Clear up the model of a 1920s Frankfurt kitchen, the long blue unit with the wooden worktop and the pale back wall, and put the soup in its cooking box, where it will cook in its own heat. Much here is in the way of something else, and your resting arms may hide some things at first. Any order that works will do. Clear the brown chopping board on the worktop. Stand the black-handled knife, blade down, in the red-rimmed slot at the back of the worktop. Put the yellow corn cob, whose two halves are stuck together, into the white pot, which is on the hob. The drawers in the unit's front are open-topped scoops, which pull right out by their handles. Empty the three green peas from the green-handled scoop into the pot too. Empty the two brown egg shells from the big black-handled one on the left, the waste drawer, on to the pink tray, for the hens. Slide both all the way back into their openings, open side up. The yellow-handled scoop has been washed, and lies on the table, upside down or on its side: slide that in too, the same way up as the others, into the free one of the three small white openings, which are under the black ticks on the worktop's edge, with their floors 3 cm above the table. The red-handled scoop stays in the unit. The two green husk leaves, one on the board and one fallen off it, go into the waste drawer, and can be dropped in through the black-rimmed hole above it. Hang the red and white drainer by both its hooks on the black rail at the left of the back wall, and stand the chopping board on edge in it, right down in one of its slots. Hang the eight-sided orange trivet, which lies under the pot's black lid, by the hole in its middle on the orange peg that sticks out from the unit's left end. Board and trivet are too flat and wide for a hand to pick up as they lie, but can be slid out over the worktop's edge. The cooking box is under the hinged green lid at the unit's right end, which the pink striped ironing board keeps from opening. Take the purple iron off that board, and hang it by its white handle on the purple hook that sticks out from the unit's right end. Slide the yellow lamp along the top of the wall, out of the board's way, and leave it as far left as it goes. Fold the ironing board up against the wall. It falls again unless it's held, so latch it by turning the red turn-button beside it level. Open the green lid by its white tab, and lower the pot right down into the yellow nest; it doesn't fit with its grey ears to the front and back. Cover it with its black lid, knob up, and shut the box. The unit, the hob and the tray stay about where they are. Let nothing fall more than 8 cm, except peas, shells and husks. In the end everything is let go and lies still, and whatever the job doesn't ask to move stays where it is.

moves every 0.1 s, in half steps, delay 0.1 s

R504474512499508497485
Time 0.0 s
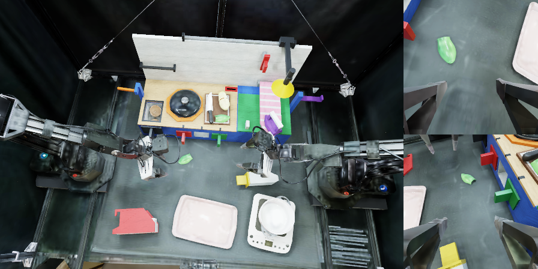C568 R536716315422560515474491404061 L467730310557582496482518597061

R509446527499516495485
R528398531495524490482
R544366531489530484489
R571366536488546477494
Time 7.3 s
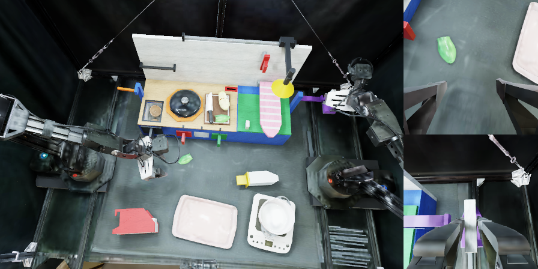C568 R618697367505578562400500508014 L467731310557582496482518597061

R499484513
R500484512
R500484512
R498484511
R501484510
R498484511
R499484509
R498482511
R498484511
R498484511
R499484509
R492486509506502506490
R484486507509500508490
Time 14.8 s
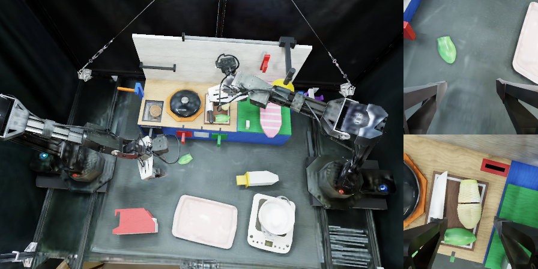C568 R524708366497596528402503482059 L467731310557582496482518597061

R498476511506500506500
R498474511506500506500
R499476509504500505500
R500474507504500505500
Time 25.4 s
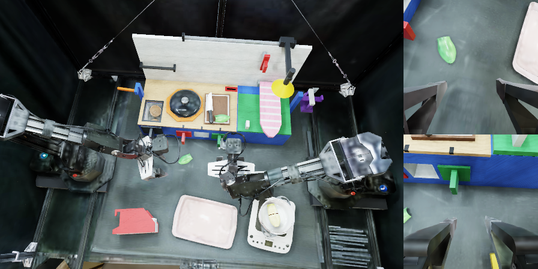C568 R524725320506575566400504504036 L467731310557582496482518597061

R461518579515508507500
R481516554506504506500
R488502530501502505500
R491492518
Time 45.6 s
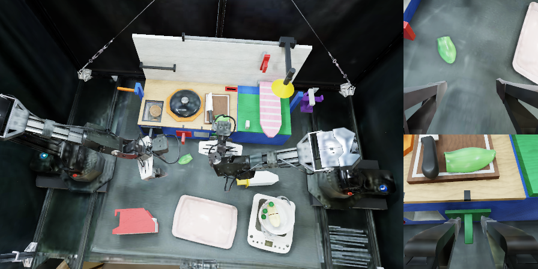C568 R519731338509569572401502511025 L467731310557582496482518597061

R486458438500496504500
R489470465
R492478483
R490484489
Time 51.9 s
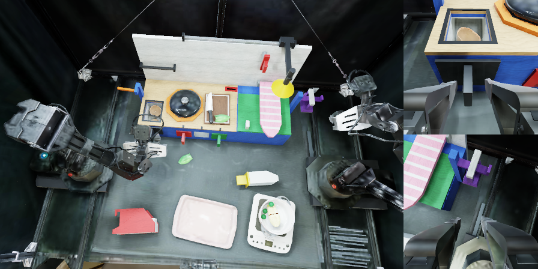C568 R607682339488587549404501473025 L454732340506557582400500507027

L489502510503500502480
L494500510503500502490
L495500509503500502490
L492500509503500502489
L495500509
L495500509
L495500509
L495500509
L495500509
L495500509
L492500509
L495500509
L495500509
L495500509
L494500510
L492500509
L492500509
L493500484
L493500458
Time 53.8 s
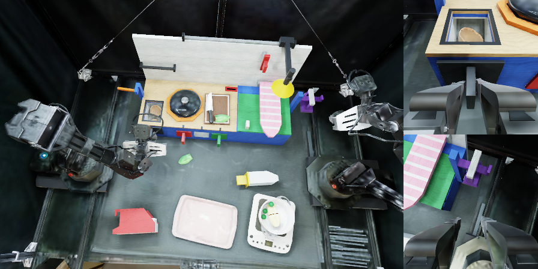C568 R607682339488587549404501473025 L454732341505556583400500507011

L490498424
L493498400500500500490
L492498390
L492496390499500497490
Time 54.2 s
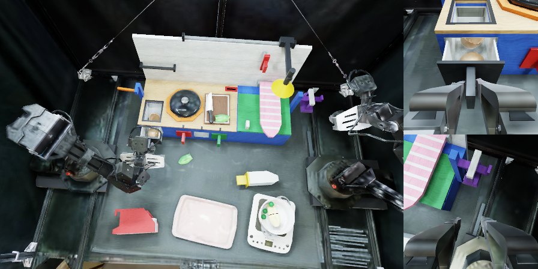C568 R607682339488587549404501473025 L453732327505556582400499507011

L492494390
L494492391
L494490403
L493490416
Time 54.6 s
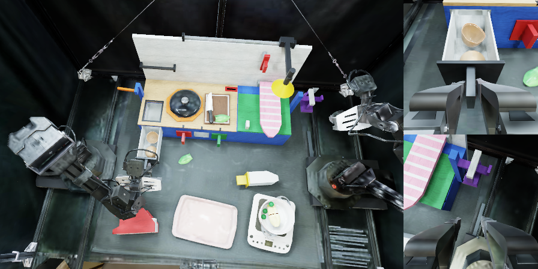C568 R607682339488587549404501473025 L452732307506558581400500507011

L494468433
L494448445
L496412465503508499490
L497384475501520498490
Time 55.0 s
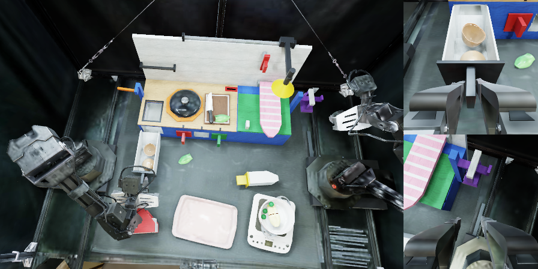C568 R607682339488587549404501473025 L451727295506557582400499508011

L497386477500542496490
L497402475502558497490
L498426473502570497490
L496440476503572499490
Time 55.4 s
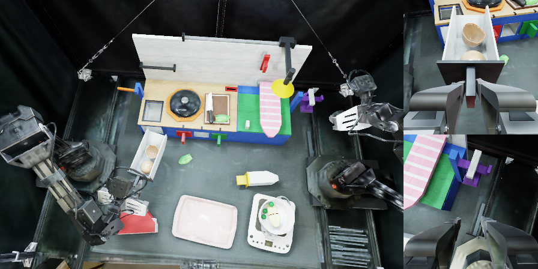C568 R607682339488587549404501473025 L449711290527559576406499534011

L500460477502572501490
L504476474501572503490
L507490474499572506490
L509498473498572508490
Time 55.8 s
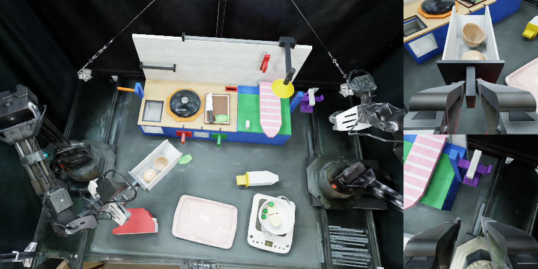C568 R607682339488587549404501473025 L448705285556561556431497572011

L509502473498572508490
L509504473496570507490
L509504470496572507490
L509506470498572508490
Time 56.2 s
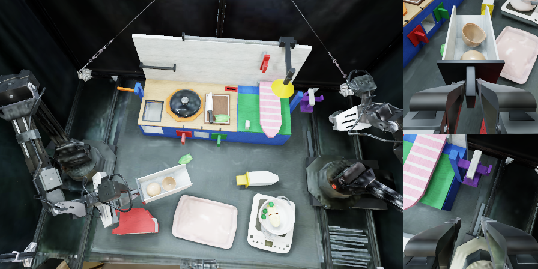C568 R607682339488587549404501473025 L448705281569567529464496593011

L508506475496564507490
L509506477495560509490
L507506485496544507490
L508502491495526504490
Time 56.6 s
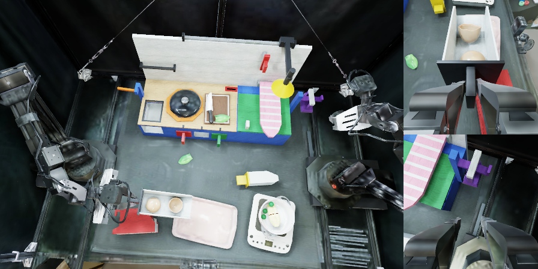C568 R607682339488587549404501473025 L449706276569572493512498599011

L502502497497512501490
hold
L502502504
L504502505
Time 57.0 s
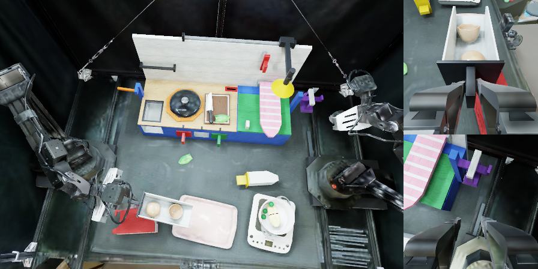C568 R607682339488587549404501473025 L449706275567573486520500598011

L504502505
L504500505
L504502505
L504502505
L504500505
L504502505
L504502505
L503502507
L503500507
L515504502504498509490
L528508501507500519490
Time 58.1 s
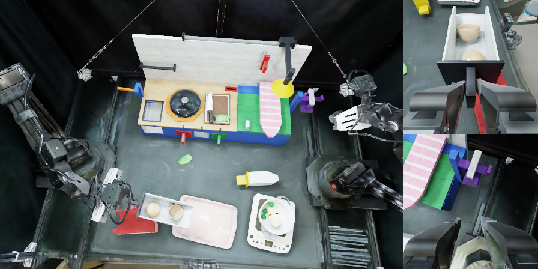C568 R607682339488587549404501473025 L449707275566573486521500598011

L544504497506496525490
L552502492504496528490
L554502488503496530490
L553502490502496532490
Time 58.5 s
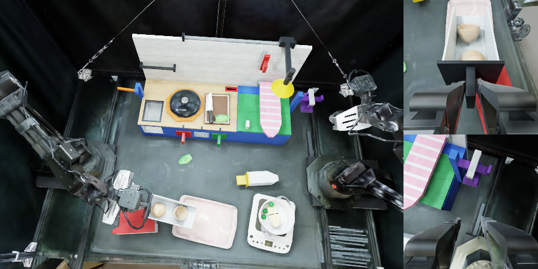C568 R607682339488587549404501473025 L455708275554584490522498597011

L548496490502496532490
L546494490503496530490
L540486492502496527490
L537480492502496524490
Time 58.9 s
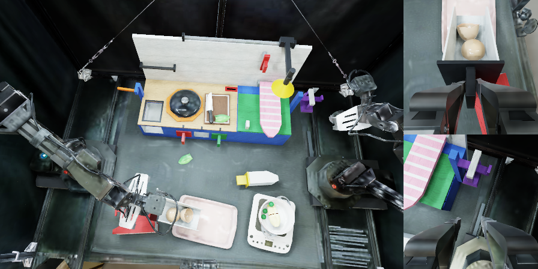C568 R607682339488587549404501473025 L462708273536593493522499598011

L534476495503496523490
L533474496504496524490
L522472499504498524490
L513472501503498523490
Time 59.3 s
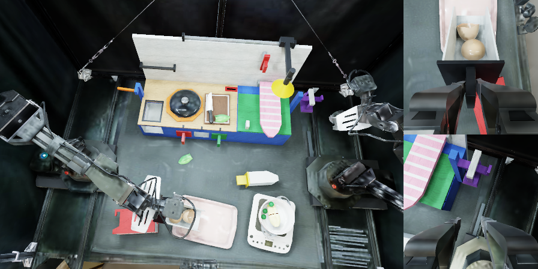C568 R607682339488587549404501473025 L467705271521598496521500598011

L506468501504498521490
L503468502504498521490
L502468504504500524490
L502466504504498524490
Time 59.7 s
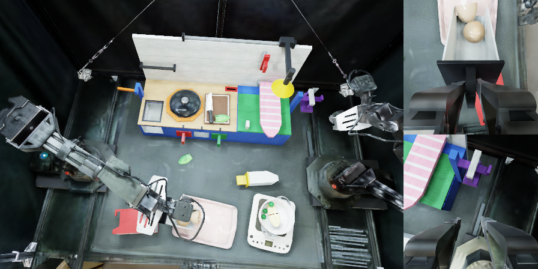C568 R607682339488587549404501473025 L467701271506600499522500598011

L502468504502498520490
L502470504502498515490
L504478505502498508490
L504486505
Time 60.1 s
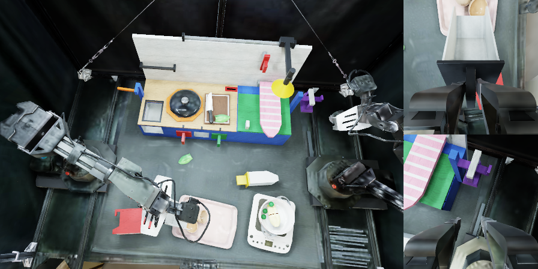C568 R607682339488587549404501473025 L467697271493600501522500598011

L504488505
L504490505
L505490503
L505490503
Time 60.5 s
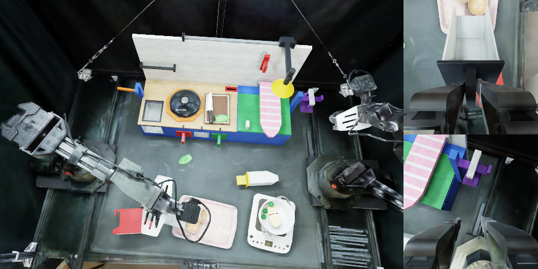C568 R607682339488587549404501473025 L467696271492600502521500598011

L505492503
L503494502
L503494502
L503494502
L503494502
L503494502
L502494504
L502496501
L500496500
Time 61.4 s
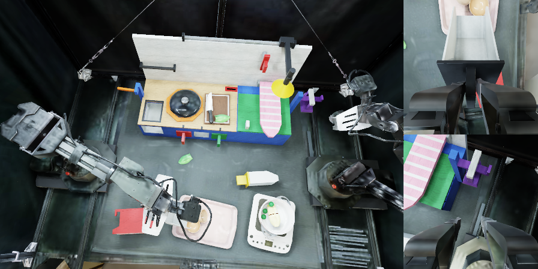C568 R607682339488587549404501473025 L467695272492600502521500598011

L500496500
L500496500
L500496500
hold
hold
L500496500
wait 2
L489500503497500486490
L479504504495500474490
L465510507493502458490
L455512505491504450490
L450516505490504443490
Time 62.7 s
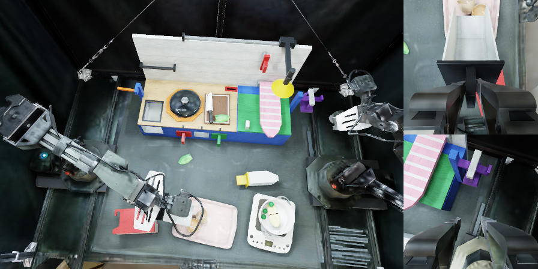C568 R607682339488587549404501473025 L464697273510599498519500598011

L449518507490504440490
L446522507491504438490
L445522509492506439490
L454520510496500446490
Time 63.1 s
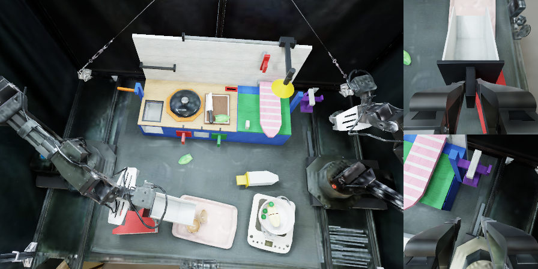C568 R607682339488587549404501473025 L455700275545589492517500599011

L462520512501494452490
L476516520508474463490
L485512528512458472490
L492508537516442477490
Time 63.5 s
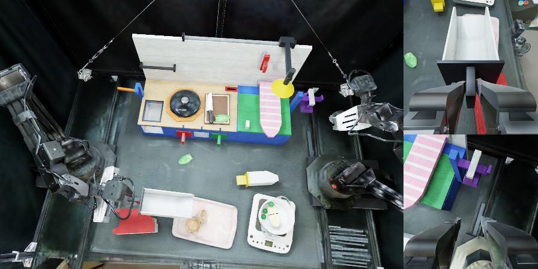C568 R607682339488587549404501473025 L449702277568574497503501600011

L496508542517430480490
L497502540518426483490
L498496538516424482490
L498498538515422483490
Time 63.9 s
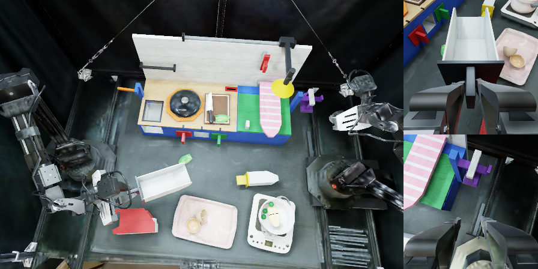C568 R607682339488587549404501473025 L448704283568566533458498591011

L496502537514420485490
L497524543512418488490
L497546547512418491490
L498580550509418496490
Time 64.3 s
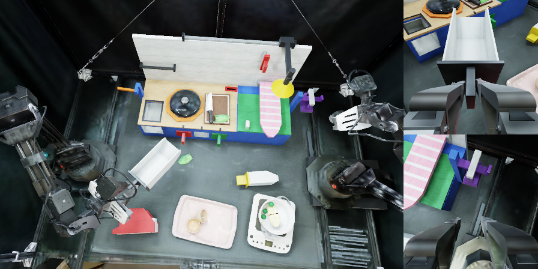C568 R607682339488587549404501473025 L448705287551560562423500564011

L499604551507418500490
L498606550508432502490
L495598546507448504490
L492572533507472504490
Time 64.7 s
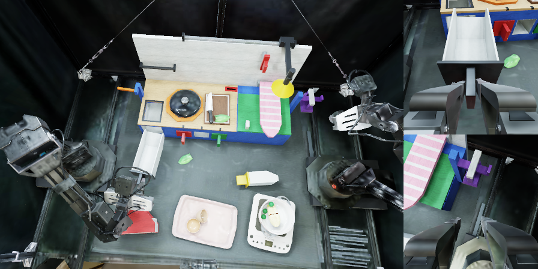C568 R607682339488587549404501473025 L450721294516557580402501519011

L492548525507490504490
L491524518507498504490
L491512515507500504490
L490504517508500502490
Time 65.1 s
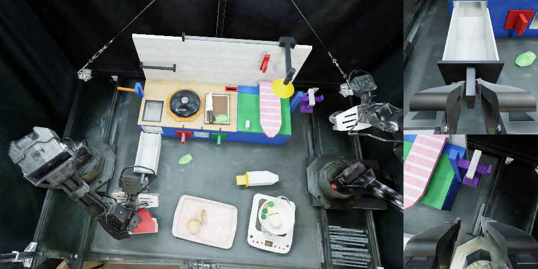C568 R607682339488587549404501473025 L451731296506558582400500507011

L491502515508500502490
L491502515508500502490
L491502515508500502490
L491502515507500504490
L492502514507502504490
L491502515508500502490
L491500515508500502490
L491500515507502504490
L491500515507502504490
L491500515508500502490
L491500515508500502490
L492500514508502502490
L492498516505500503490
L493496519
L496496526501500503490
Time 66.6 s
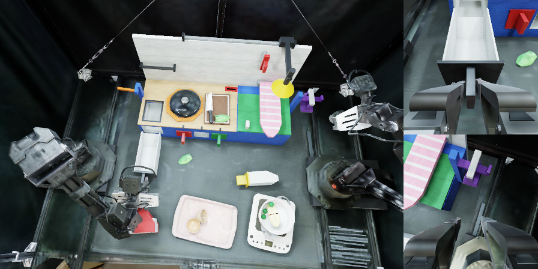C568 R607682339488587549404501473025 L451731297505558582400500507011

L495494535499500502490
L496494545
L496496549
L493498557505502503490
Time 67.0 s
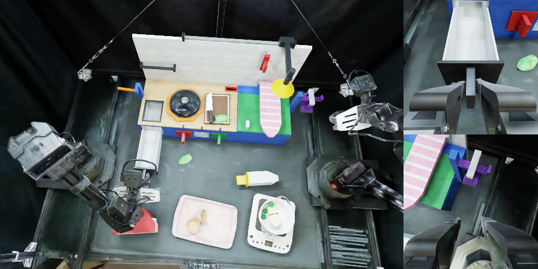C568 R607682339488587549404501473025 L451731301505560580400501506011

L493496561505502503490
L494496567507502504490
L497498571507502504490
L495498562505502503490
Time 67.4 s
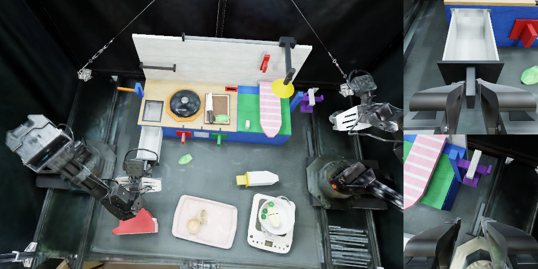C568 R607682339488587549404501473025 L452731309504560580400500505011

L494498552505502503490
L493498547505502503515
L492498544505502503515
L492496556505504503512
